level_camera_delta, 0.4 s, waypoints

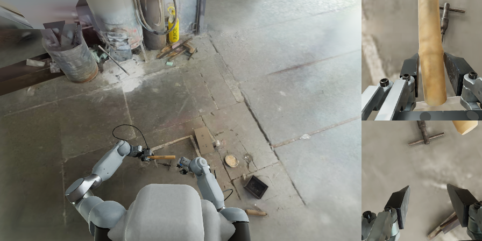R -4 1352 280, -34 93 14, 41 1 91, 48. L -216 1367 363, 56 83 2, 2 1 -100, 30. Camera 1462, -1 90 44, 100 1 0

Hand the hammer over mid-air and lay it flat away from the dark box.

R548517468495516494499 L438511517500478500484
